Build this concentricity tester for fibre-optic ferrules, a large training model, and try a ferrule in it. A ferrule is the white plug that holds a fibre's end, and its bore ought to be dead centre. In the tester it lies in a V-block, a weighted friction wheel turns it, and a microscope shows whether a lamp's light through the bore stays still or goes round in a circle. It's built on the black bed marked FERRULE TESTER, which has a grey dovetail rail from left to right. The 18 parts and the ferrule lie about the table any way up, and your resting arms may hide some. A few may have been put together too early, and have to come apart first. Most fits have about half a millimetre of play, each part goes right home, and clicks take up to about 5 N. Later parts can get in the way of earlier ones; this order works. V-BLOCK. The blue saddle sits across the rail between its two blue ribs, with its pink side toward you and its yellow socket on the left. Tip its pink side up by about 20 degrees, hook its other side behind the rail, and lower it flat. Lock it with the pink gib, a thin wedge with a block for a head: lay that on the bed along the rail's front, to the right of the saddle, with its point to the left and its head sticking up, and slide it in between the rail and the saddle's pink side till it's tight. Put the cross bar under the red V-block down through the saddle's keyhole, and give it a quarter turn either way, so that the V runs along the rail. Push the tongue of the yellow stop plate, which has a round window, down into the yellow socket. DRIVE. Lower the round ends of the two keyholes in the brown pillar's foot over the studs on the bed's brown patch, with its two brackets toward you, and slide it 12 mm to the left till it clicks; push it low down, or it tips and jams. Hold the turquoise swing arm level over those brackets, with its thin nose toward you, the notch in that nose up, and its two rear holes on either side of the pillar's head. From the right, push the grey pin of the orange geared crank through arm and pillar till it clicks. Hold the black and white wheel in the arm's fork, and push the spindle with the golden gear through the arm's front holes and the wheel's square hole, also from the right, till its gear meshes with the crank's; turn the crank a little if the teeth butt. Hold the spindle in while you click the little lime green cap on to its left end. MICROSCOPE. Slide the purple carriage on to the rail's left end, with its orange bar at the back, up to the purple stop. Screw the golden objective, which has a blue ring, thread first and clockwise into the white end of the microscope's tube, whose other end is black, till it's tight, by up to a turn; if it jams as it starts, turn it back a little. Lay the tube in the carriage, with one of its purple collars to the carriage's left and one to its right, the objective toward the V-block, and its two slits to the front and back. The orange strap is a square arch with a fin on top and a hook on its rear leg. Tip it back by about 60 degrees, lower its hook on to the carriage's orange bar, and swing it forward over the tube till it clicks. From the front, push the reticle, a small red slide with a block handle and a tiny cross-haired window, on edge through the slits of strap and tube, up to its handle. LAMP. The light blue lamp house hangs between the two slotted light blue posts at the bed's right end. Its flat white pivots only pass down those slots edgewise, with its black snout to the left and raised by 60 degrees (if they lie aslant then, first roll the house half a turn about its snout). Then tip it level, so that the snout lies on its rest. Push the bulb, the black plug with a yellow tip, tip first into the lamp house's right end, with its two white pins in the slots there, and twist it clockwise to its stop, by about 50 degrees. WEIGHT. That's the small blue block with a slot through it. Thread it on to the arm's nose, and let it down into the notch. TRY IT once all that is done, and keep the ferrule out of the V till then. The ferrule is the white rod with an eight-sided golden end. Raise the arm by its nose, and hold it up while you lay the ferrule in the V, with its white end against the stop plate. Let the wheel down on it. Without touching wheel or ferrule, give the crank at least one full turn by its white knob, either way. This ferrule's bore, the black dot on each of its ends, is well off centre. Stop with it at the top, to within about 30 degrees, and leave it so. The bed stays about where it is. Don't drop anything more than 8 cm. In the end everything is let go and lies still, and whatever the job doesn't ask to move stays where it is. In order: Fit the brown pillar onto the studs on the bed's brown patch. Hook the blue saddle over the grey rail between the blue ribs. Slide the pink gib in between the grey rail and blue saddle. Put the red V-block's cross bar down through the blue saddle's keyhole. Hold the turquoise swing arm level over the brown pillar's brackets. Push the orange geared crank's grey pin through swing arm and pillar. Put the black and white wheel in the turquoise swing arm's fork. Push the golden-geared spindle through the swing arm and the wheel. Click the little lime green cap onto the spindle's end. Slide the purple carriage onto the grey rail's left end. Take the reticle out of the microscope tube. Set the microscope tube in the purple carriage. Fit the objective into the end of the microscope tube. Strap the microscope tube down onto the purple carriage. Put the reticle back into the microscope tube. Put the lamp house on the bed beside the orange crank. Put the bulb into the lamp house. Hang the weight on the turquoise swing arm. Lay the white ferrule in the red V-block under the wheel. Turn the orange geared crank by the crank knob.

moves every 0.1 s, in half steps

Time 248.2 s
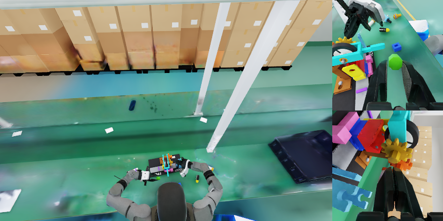C549 R514757346412534534468406511000e572725295 L488751315594535501496514401019e433710281

L494468554486466467490e500524491
L492470553486466467490e500524491
L489468553485466469490
L488470552485468469490
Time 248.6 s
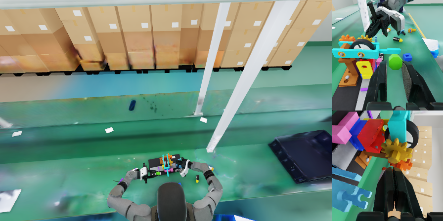C549 R514757346412533534468406511000e572725295 L487749322596520517517501401019e434714280

L485476549483468468490
L485480544482470465490
L482480542482470465490
L483482541482472465490
